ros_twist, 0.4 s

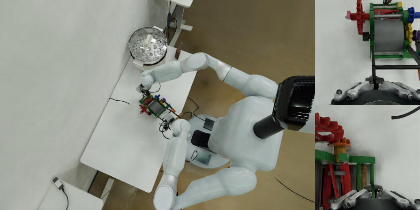R 637 -98 23, 10 22 -97, 90 -43 -1, 7. L 404 55 168, 34 -12 -93, -41 -91 -3, 6. Camera 390 213 1336, 9 -21 -97, -93 -37 0

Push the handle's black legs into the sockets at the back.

right_twist: {linear: {x: 0.000, y: 0.000, z: 0.000}, angular: {x: 0.00, y: 0.00, z: 0.00}}
right_gripper: {position: 0.000}
left_twist: {linear: {x: 0.010, y: -0.002, z: -0.020}, angular: {x: -0.03, y: 0.01, z: 0.00}}
left_gripper: {position: 0.000}
